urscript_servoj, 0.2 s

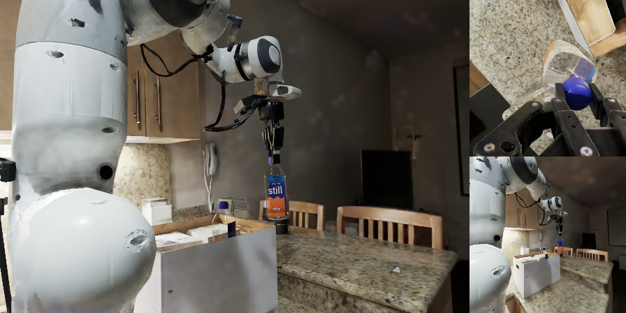R joints -4 2 19 -94 -1 98 53, 564 141 468, 3 -2 -100, 60 80 0, 30. Camera -91 -343 460, 71 70 3, 70 -71 -4
servoj([-0.0701, 0.0333, 0.3247, -1.6475, -0.0243, 1.7114, 0.9177])
rq_move(167)

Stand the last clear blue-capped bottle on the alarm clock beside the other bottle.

servoj([-0.0283, 0.1300, 0.3513, -1.5404, -0.0345, 1.6692, 0.9840])
rq_move(255)
